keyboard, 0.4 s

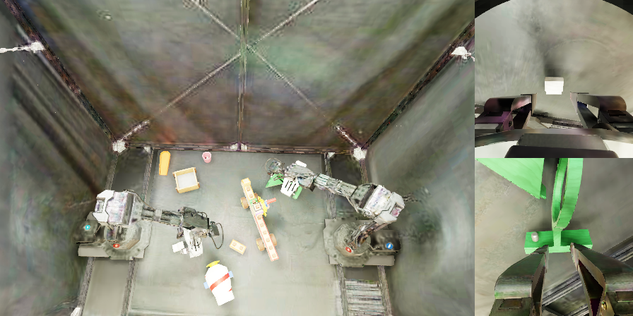R 272 1167 441, 21 97 13, 50 -22 84, 21. L -214 1195 188, -48 86 -16, 33 1 -94, 48. Camera 1244, 1 90 44, 100 -2 0

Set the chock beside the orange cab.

L> a6 f10 s2
